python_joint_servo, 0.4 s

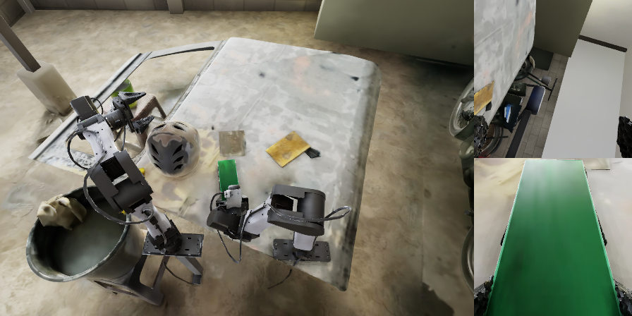R joints 80 99 28 14 54 54, 187 33 25, 86 17 -49, 18 -98 -3, 74. L joints 39 96 80 -32 80 -56, 390 334 298, 71 -69 -13, 26 8 96, 93. Camera -192 -3 935, 52 2 -85, 5 -100 1
right.servo_j([1.399, 1.734, 0.496, 0.236, 0.941, 0.939])
right.gripper.move(0.074)
left.servo_j([0.685, 1.678, 1.401, -0.560, 1.391, -0.973])
left.gripper.move(0.093)

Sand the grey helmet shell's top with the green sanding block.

right.servo_j([1.410, 1.783, 0.441, 0.295, 0.969, 0.954])
right.gripper.move(0.060)
left.servo_j([0.683, 1.656, 1.378, -0.577, 1.380, -1.011])
left.gripper.move(0.094)
